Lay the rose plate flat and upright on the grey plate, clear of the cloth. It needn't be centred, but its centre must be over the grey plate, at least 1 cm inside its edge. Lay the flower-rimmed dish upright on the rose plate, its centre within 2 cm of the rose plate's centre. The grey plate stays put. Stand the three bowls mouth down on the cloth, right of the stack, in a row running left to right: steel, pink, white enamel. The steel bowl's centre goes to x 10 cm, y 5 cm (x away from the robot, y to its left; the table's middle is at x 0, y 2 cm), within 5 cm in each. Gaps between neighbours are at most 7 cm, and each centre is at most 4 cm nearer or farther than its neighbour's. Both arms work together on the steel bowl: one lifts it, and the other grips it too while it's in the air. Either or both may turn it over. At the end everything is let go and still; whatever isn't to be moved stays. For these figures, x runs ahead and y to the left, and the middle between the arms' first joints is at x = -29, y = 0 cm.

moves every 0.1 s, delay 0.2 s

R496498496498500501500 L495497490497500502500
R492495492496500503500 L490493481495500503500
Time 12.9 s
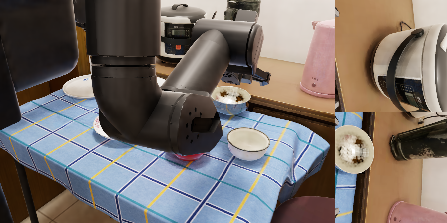C530 R557583450533559574591501458107e496548338 L475586534553560560574502433107e396547435

R483487482492501506500 L480485464491499505500
R476482474488501508500e507500502 L472481451487498508500e487501492
R473476472487501508500e508501511 L471476445487499508500e493501493
R476474469489501506500 L466473448488499508500
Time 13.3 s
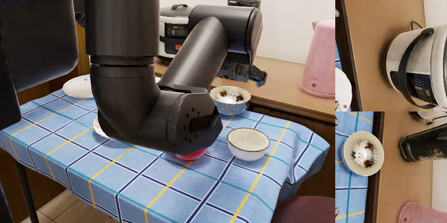C530 R549580442527571565590504457107e497548338 L468582520547572551575498434107e393548434

R485480485493501505500 L483485469493499504500
R485484476487501506500e555489495 L471483461490498508500e462487529
R478479466482502510500e572479487 L461476446486498511500e456483529
R469470454478502513500e590462471 L453468432482498513500e429467539
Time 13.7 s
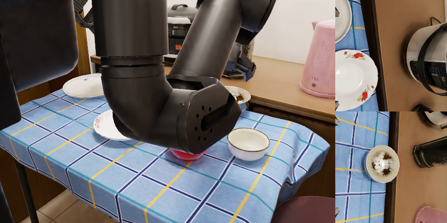C530 R540575436523579557590506456107e505546338 L463577506542580543576496435107e387546436

R463465440473503517500e614435458 L443462420478498516500e400441554
R461467428468504519500e621417457 L431462408473498520500e388419563
R461473418462504520500e618404463 L420468399469497524500e391402563
R469484421462504516500e594413474 L421480407470497526500e412408552
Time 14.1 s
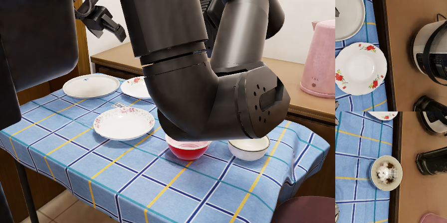C530 R531566434515582554590511457107e523537332 L460567494542583537575491435107e371537445

R479493432467504511500e567429484 L429491423475498526500e437421538
R493499458480502503500e534458492 L453499456486499518500e467451520
R500500488495499499500 L483502489498501507500
L498501499
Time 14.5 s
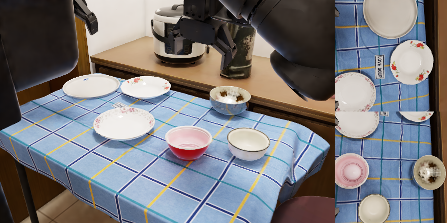C530 R523561414503597523586509450107e546518325 L440561469520597512579491439107e350518457

hold
hold
hold
L502506503499497497490
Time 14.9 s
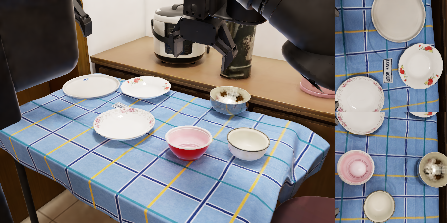C530 R522561413503597523587509451107e548516325 L440561469520597512579492439107e348515458

L504511505498493495490
L506523509496486491466e487495489
L510531511494482487472e485498482
L506536513493481487460
L509537511492480486470
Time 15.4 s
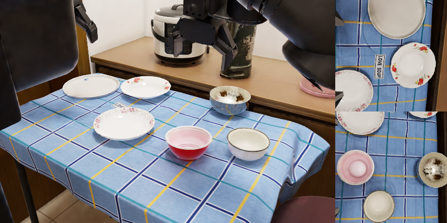C530 R522561414503597523587509451107e548516325 L444568473531594513586478453075e346516453

L509537511492479486460
L510537511493479485469
L510537512493479485481
L509537512492480486493
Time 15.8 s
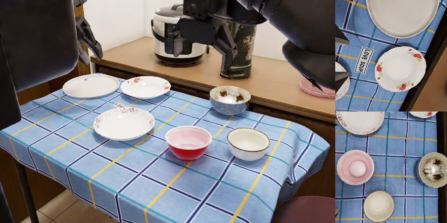C530 R522561414503597523587509451107e548516325 L449582479548586516587455481028e345523442

L510537513493480486500
L511537513493479485500
L511536510493480485500
L510535511493481486500
